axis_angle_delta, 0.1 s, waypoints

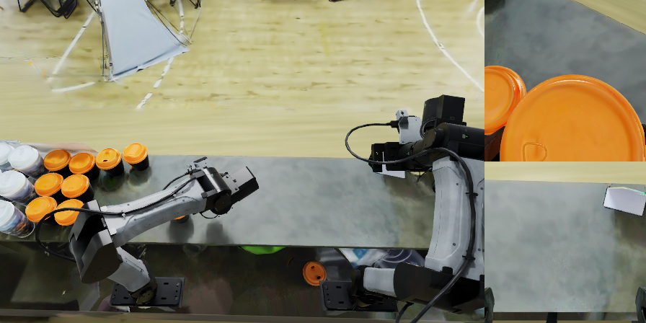R 270 -353 304, 46 0 -89, 1 -100 1, 98. L 252 135 172, 58 31 -75, 50 -86 3, 88. Camera -134 10 890, 56 3 -83, 2 -100 -2

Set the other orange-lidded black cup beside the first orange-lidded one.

right position: 0.0 0.0 0.0
left position: -1.2 -0.7 -3.2; rotation: 0.48 -0.04 0.88 5.9; gripper: 8.8
